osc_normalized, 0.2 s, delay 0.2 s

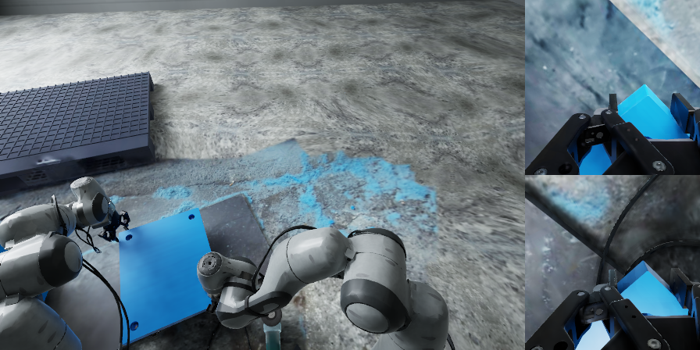R 267 100 109, 2 4 -100, -91 41 0, 54. L 557 573 119, -7 -4 -100, 91 -41 -5, 56. Camera -47 -65 1133, 68 -1 -73, -3 -100 -2

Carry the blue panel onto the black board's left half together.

[-0.031, 0.141, -0.040, -0.002, -0.002, -0.015, 0.59, -0.001, 0.127, -0.046, 0.002, 0.005, -0.018, 0.59]
